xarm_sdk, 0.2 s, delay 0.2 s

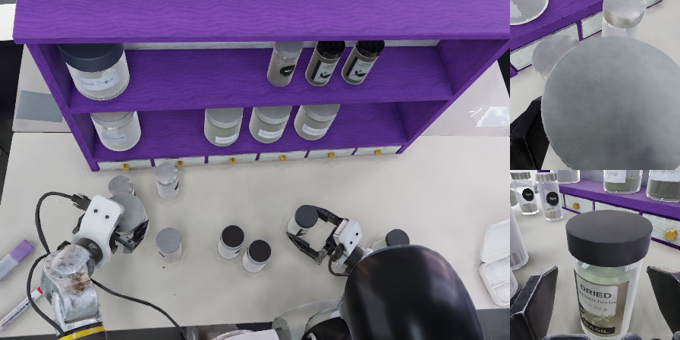R 239 -29 44, 67 73 -14, 73 -68 0, 65. L 264 297 93, 69 -44 -58, -54 -84 1, 70. Camera 13 201 859, 38 -17 -91, -12 -98 13
right.set_servo_cartesian([238.6, -28.9, 44.5, -179.7, -81.7, 47.0])
right.set_gripper_position(683)
left.set_servo_cartesian([263.9, 297.3, 92.7, 179.5, -54.6, -32.0])
left.set_gripper_position(736)

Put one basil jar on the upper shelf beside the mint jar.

right.set_servo_cartesian([239.3, -28.3, 45.7, -179.7, -81.7, 47.0])
right.set_gripper_position(94)
left.set_servo_cartesian([264.0, 297.4, 92.7, 179.6, -54.7, -32.1])
left.set_gripper_position(677)
